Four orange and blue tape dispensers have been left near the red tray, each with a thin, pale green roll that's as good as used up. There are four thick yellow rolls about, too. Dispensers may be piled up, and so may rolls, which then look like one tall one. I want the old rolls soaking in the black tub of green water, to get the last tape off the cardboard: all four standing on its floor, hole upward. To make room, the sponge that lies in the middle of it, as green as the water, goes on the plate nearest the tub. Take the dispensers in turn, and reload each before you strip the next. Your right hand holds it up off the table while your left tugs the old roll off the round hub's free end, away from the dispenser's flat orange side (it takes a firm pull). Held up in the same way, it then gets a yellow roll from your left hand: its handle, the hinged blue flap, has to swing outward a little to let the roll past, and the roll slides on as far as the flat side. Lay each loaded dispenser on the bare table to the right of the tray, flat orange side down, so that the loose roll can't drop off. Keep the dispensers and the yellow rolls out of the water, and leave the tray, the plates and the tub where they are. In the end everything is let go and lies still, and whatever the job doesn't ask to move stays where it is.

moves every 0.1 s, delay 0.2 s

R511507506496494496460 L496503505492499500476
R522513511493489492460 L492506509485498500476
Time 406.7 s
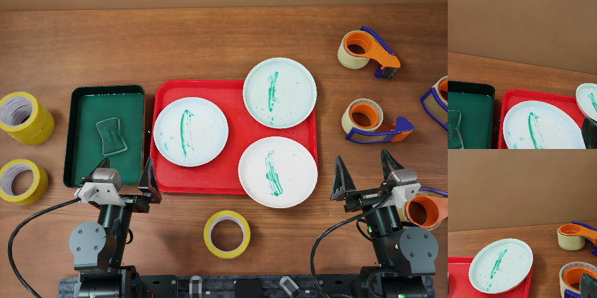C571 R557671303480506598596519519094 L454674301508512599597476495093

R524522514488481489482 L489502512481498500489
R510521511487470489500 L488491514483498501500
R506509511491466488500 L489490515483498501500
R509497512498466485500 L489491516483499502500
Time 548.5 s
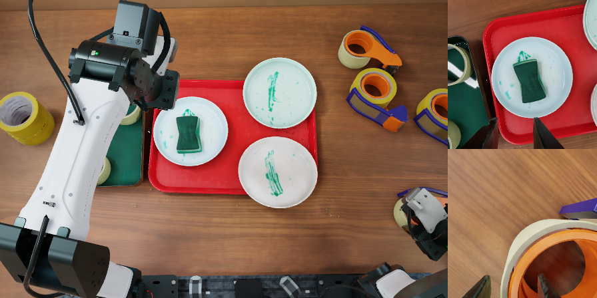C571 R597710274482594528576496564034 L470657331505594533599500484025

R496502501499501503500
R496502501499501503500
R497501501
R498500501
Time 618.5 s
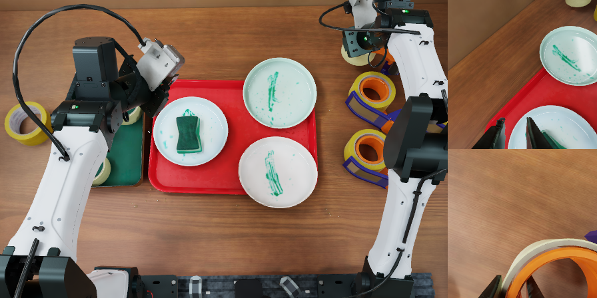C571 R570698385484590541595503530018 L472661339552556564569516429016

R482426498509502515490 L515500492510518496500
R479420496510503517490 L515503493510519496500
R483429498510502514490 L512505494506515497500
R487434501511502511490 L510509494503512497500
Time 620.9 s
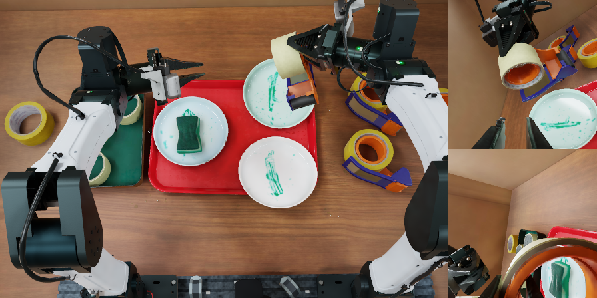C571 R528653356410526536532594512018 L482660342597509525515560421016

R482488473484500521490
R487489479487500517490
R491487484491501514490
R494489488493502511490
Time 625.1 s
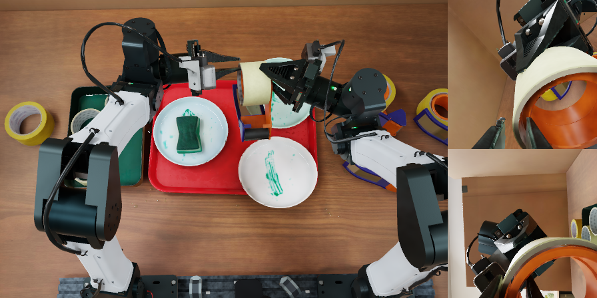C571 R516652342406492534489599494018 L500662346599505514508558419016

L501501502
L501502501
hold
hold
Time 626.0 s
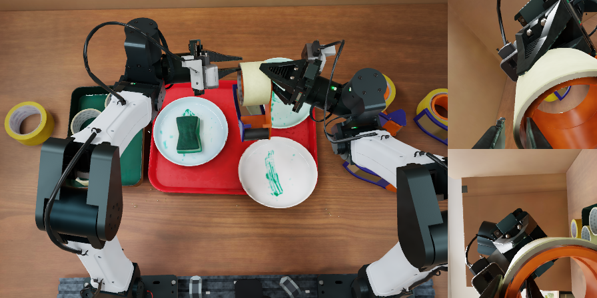C571 R516652342407492535489599494018 L500662346599506515509557418011

hold
hold
hold
hold
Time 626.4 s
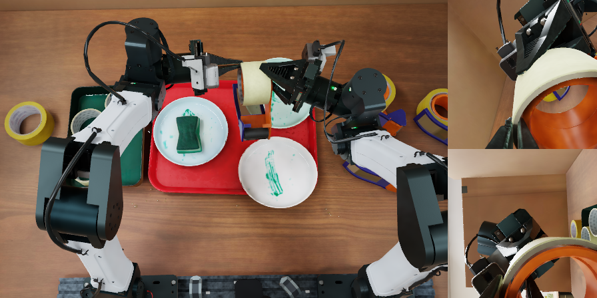C571 R516652342407492535489599494018 L501663347599506514509557418005

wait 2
R500500500500500500517
R500500500500500500517
R500500500500500500514
hold
R500502501
R500502501
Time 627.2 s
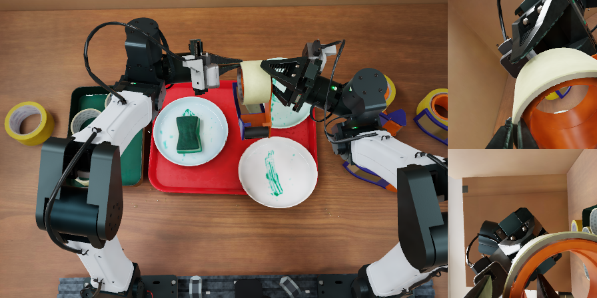C571 R516651342407492535489599495033 L501663347599506516509558419005

R512503496
R523503491
R532505486
R536504485
R528505484504498494500 L497503498494495503496
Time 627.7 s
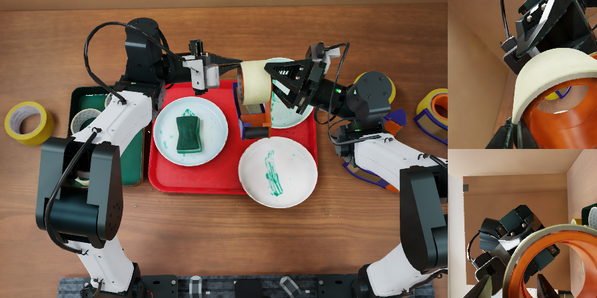C571 R519652340407491535489599495033 L501663347599506515509558419005

R519506482509496487500 L494505498489489505496
R512505482516495482527 L491504498489484508496
R510502482524494480527 L490493499492481509496
R510500485529494479512 L490488499494481509496
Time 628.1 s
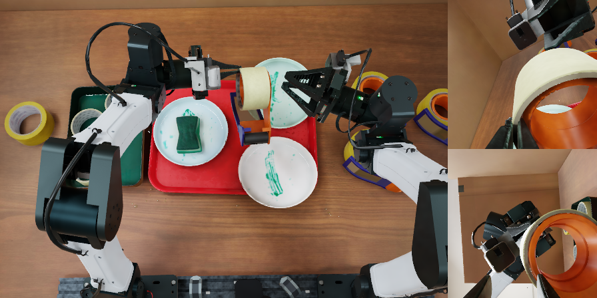C571 R527653336406498534495600492041 L500668345597512519511546412005

R510497489533494478500 L490491500493480509496
R509492492536494478500 L489496500490480510496
R508491494538493478500 L488498501488479510496
R507492495537493478500 L487496501489479509496
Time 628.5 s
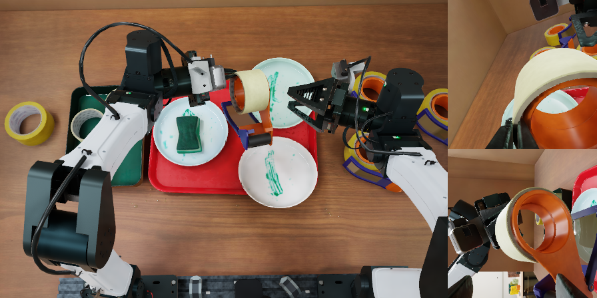C571 R529658329405513528515599502060 L498668343591526533522537410005

R508495497536494477500 L486495501490479509496
R508496499535495477500 L486496500489479509496
R508497500534495477500 L486496500489479509496
R507499501532495477500 L486495501489478509496
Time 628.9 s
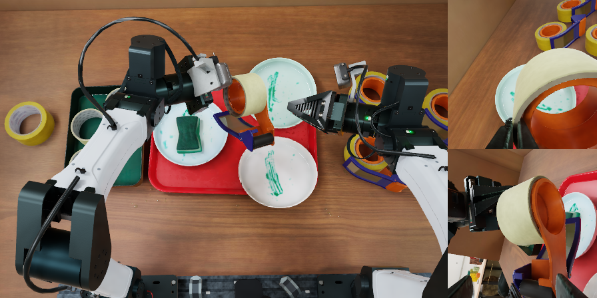C571 R529659323407526525533591526060 L496670341579543543535526410005

R505501500530495476500 L486491503490478509496
R504502500528495476500 L486486505492478508496
R502502499527495476500 L486480508494478508496
R502503500526495477500 L486478508494478508496
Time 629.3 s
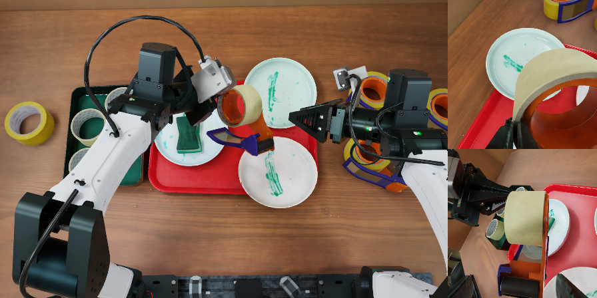C571 R531662319413539529549573548060 L493675337564562546549513414005

R501505500524495477500 L487478507494478508496
R501510498522496477500 L487479508494478508496
R501514497520496476500 L487482508494478508496
R501517495519497476500 L486486508493478508496
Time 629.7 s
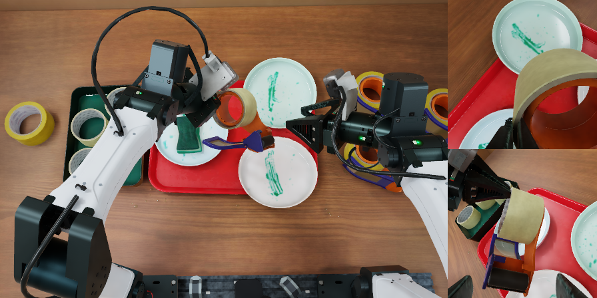C571 R530663318421549535559546567060 L492675335546576546563508423005

R501519496518497476500 L486493508491477508496
R500520497517498476500 L487497508490477508496
R500520498518498476500 L487497508490477509496
R501520499517498477500 L488496508491478508496
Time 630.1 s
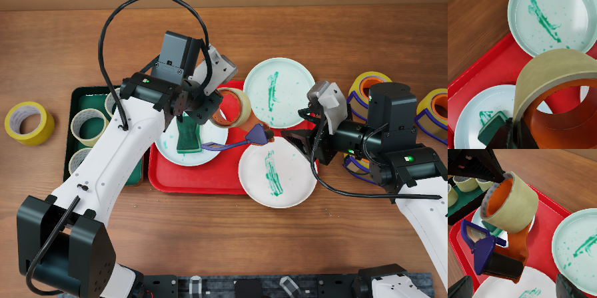C571 R528666315430558543562518576060 L490674334529586542576506436005

R502520499515499478500 L489494508493480508496
R503517501512500482500 L490493509496484506496
R503516501510500484500 L494491509500489504496
R502515502509501485500 L496490509503493502496
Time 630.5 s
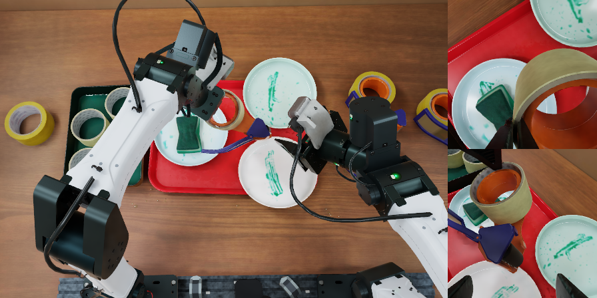C571 R526670314440562551560491580060 L488675334512594532586506450005

R500516501508500485500 L498490507503496501496
R501515501508500486500 L498490506503498501496
R503513501505501489500 L499490506503498501496
R505511501502501493500 L499490506503499501496
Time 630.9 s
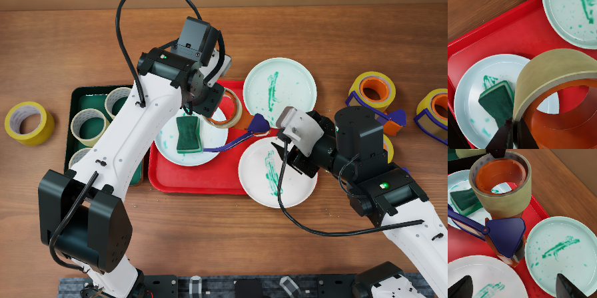C571 R525673314447563557556476579060 L488675335509595531589506455005

R505509501501501495500 L499492505
R504508501500501496500 L499496502
R503508500499501497500
R502508500
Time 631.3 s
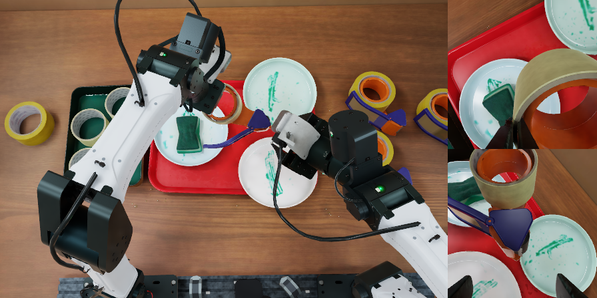C571 R526674314451564559555470578060 L488673337508594534590508456005

R502507499
R501506500
R500505500
R500504500
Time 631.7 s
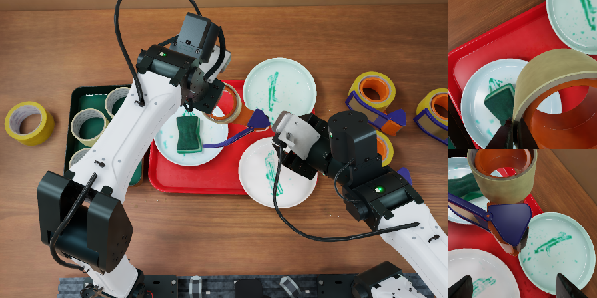C571 R526675314452564560555469577060 L488673337508594534590508457005

R500503500
hold
hold
hold
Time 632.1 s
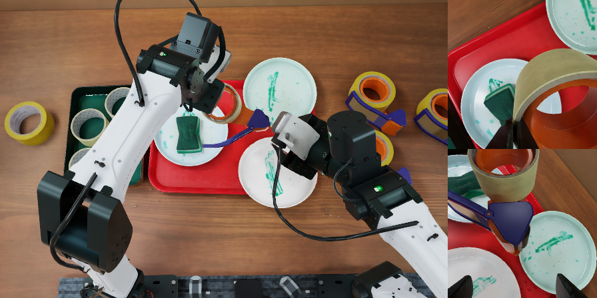C571 R526675314452565559555469578060 L488673337508594534590508457005

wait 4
R492507505
R484514511500501501500
R481519514
R485520513498503501500
R489516511498504502500
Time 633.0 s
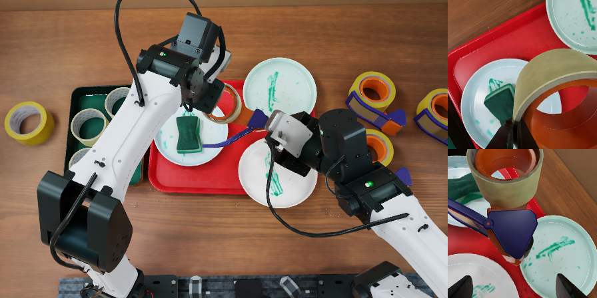C571 R523678317452564559553468578060 L488673337508594534590508457005

R494509507498503502500
R496507506499503502500
R495505507
R494506507
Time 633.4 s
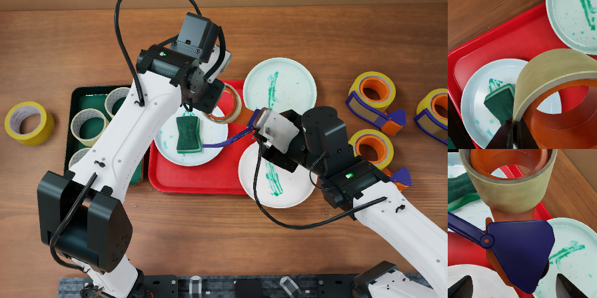C571 R519683320453565559554469578060 L488673337508594534590508457005

R495506506
R495504506
R494502506
R494502507
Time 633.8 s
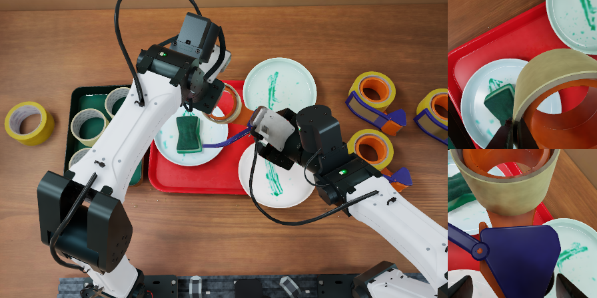C571 R518686322453566559555469578060 L488673337508594534590508457005

R494500507
R495498506
R496495504
R496492504501501503500
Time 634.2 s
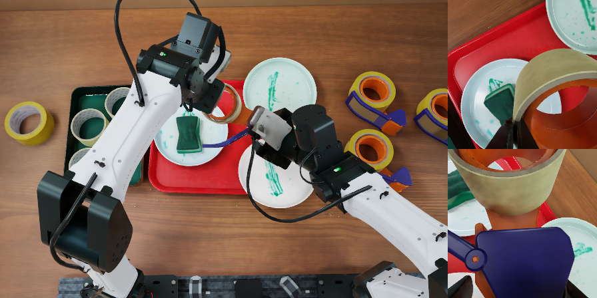C571 R517688323454567558555470578060 L488673337508594534590508457005

R497492504501501503500
R496492504501501503500
R497492504501501503500
R497492504
R497493504
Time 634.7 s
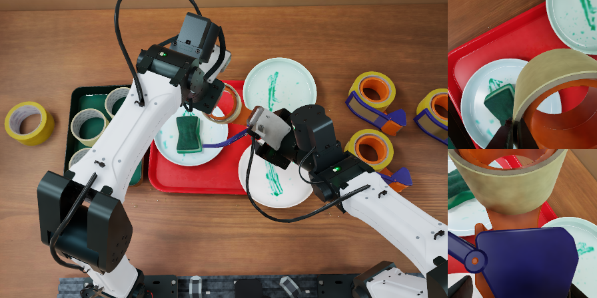C571 R517689323454567558555470578060 L488673337508594534590508457005

R497493504501500501460
R498495503501500501460
R499498501501500500461
R499498500500500500461
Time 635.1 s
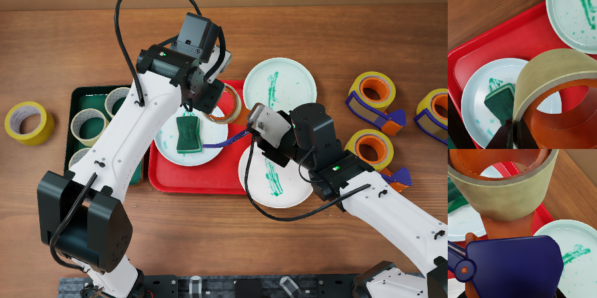C571 R516687324453565560556470577039 L488673337507594534590509456005

R499498500500500500461
R499498500
R499498500
hold
R499498500
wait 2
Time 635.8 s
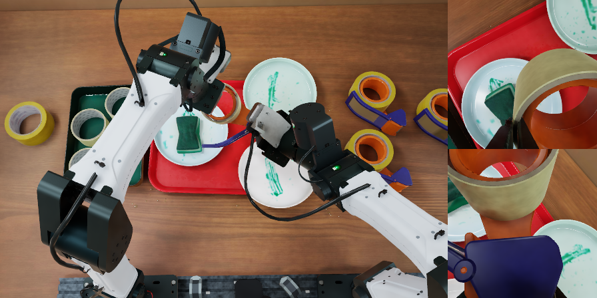C571 R516687324454566560556470577040 L488673337507594534590509456005

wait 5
R500499500500501499490 L498493501500500498496
R500499500499502498490 L496486501500500497496
R500500500498503496490 L494479501501501496496
R502503500496504495490 L496475501501502494496
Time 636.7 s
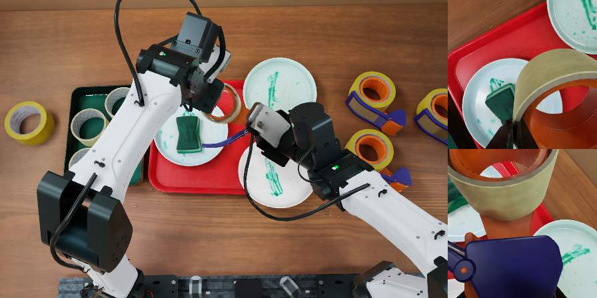C571 R516687324454566560557470577040 L487672337507594534590509457005

R505507499496505494490 L497472501501503492496
R508511499495505493490 L498470501501504491496
R511517498495505492490 L502476500501504491496
R514523497494506491490 L504477500502504491496
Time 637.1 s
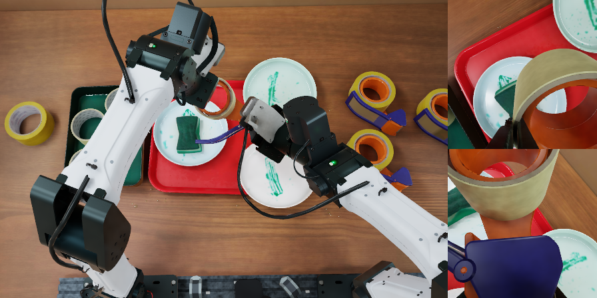C571 R513682325454566559556470577040 L484667337507594534590509457005

R516527496493507490490 L505478499501504491496
R517528496493507490490 L504477499501504490496
R518530497493507489490 L505477500502504490496
R514526497494505491490 L501481501502502493496
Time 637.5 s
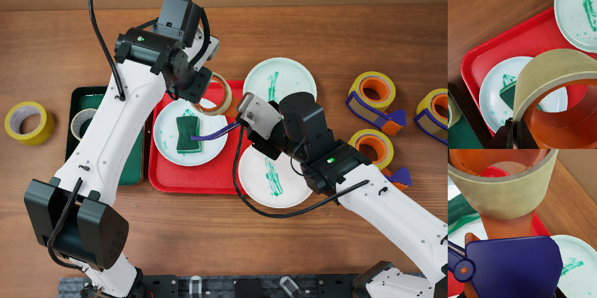C571 R512680325456567560558470576040 L483663338510594534589507456005

R508519495495502493490 L497483501503501495496
R506515495496501494490 L495483503503501496496
R505509499498502496490 L492486501502501498496
R505506501499502497490 L492489500
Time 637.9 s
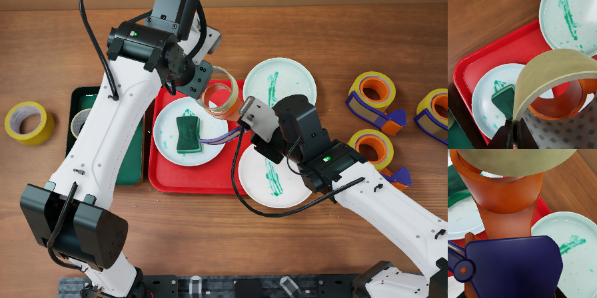C571 R515685324464573558559470575040 L484659338516593534589501454005

R505505501499502497490 L493494499
R504505501 L494496498
R503502501 L494496498
R502501501 L494496498
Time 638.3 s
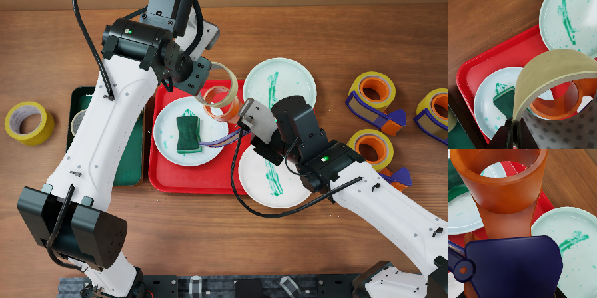C571 R515686323466575557559470575040 L484656338517592536589501454005

L494496498
L495496499
L497496499
L499496499
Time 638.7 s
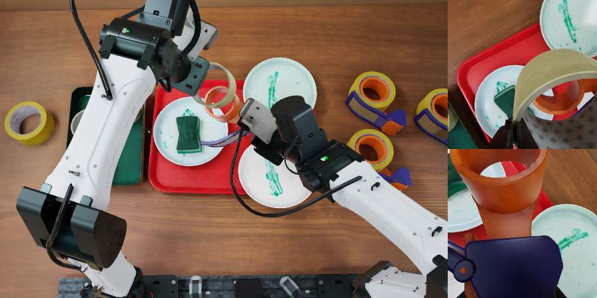C571 R516687324467575557559469575040 L483656338518592535589501454005

L500497499
hold
hold
hold
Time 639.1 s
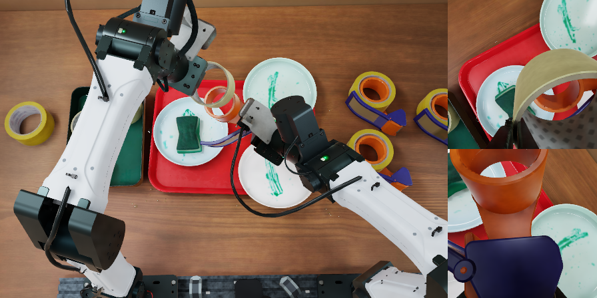C571 R516687324467575557559469575040 L483655338518592536588501453005

hold
L485505496496496501496
L471508492493492502496
L463509491492489502496
L462512489492489502496
L462518487491488503496
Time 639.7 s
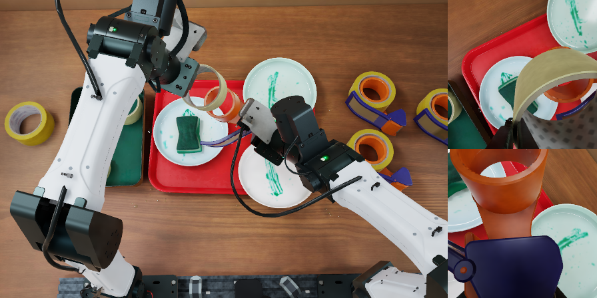C571 R516687324467575557559469575040 L477656337516593532591499458005

L460524485489488503496
L473522488491491503496
L472523488491491503496
L470526486490491504496
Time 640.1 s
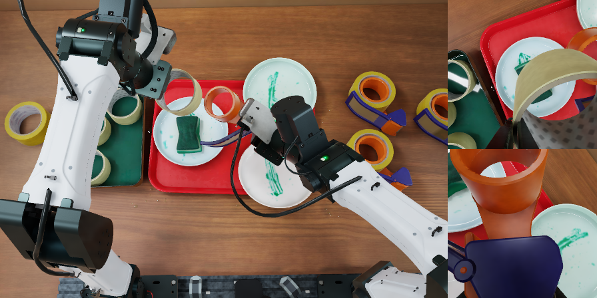C571 R516687324467575557559469575040 L465658335511596527595498468005

L461529484488488504496
L472524488490491504496
R500500500501499501490 L473525488490492504496
R500500500501498502490 L471530486489491504496
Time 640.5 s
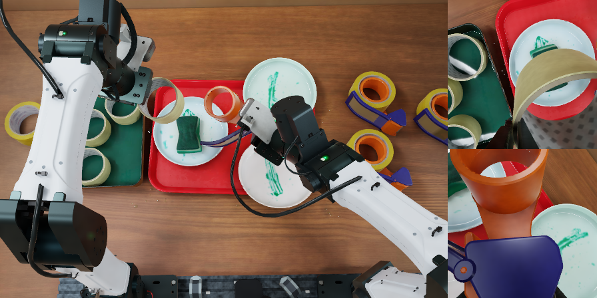C571 R516687324467575557559469575040 L456662333507597521597498478005

R499500499502498503490 L463537483487489504496
R500501498501498502490 L473531487489492503496
R502504497500498502490 L474532488489492503496
R503506495500498502490 L473536488489492503496
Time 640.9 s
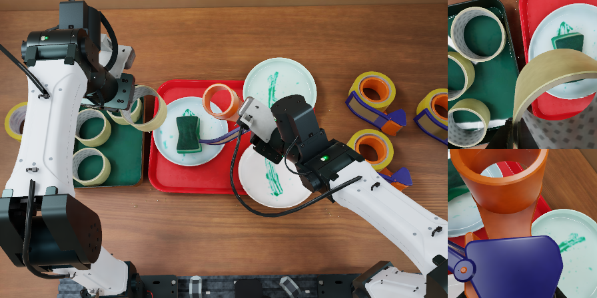C571 R515685325466573559559468574040 L447666330503599515599499487005

R504506495500497503490 L469541487487491503496
R503506494500498502490 L474538489488493503496
R501501496 L479537490488495503496
R500497497 L483535491489496503496
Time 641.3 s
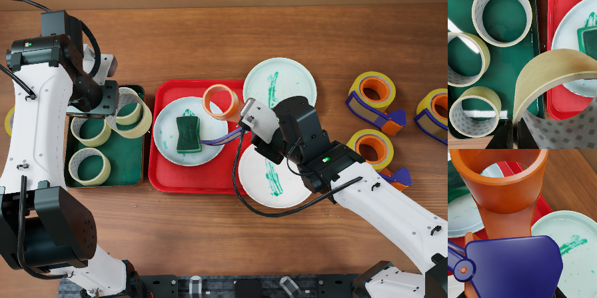C571 R515687324464573558558469575040 L439671328501599511600499496005

R501498497 L484534491490496503496
R501498497 L486532491490497502496
R500498498 L488530490490497502496
L490529491490498502496
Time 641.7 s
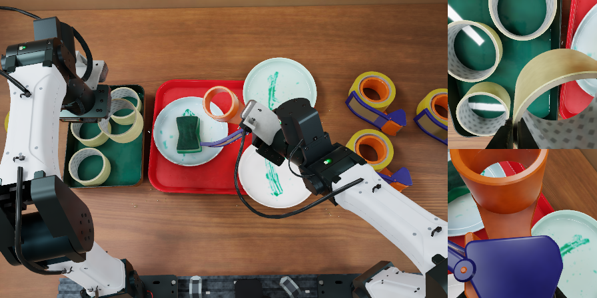C571 R516687324462572558558469575040 L435675328499600507600501501005

L491529491491498501496
L490529492491498501496
L490529491491498501496
L492527492491499501496
